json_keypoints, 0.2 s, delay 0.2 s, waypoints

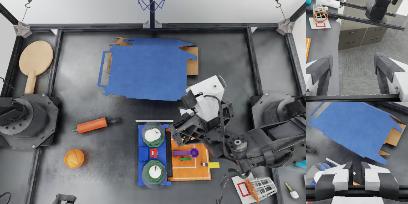R -1 -83 207, 57 30 -76, 46 -89 0, 12. L -296 115 253, -15 -96 -23, -96 9 28, 54. Camera -127 0 688, 29 1 -96, 0 -100 -1
{"right": {"points": [-69.3, -119.1, 299.0, -8.0, -69.0, 207.3, 6.7, -97.7, 207.2]}, "left": {"points": [-277.4, 230.3, 280.4, -331.0, 118.1, 263.4, -260.3, 111.7, 242.9]}}

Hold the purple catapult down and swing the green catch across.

{"right": {"points": [-89.5, -179.3, 284.1, -28.4, -110.7, 206.0, -13.1, -129.0, 205.5]}, "left": {"points": [-260.1, 206.7, 284.8, -327.0, 103.8, 267.0, -269.5, 89.0, 246.7]}}
